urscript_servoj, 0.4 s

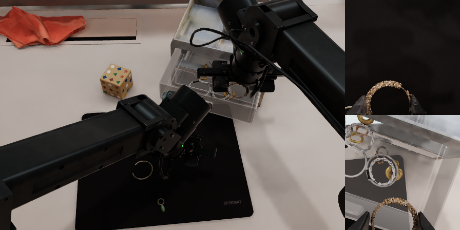R joints 22 118 116 -68 9 22, 446 -150 159, 35 -1 -94, -3 -100 0, 43. L joints -44 118 92 -40 -13 -26, 360 -21 63, 40 -13 -91, -29 -96 0, 43. Camera 0 -13 713, 56 -1 -83, -2 -100 -1
servoj([0.3877, 2.0593, 2.0290, -1.1915, 0.1505, 0.3884]) # right
rq_move(130) # right
servoj([-0.7742, 2.0663, 1.6103, -0.7027, -0.2314, -0.4588]) # left
rq_move(131) # left

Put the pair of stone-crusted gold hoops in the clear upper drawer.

rq_move(146) # right
servoj([-0.7776, 2.0477, 1.6358, -0.7462, -0.2373, -0.4634]) # left
rq_move(149) # left
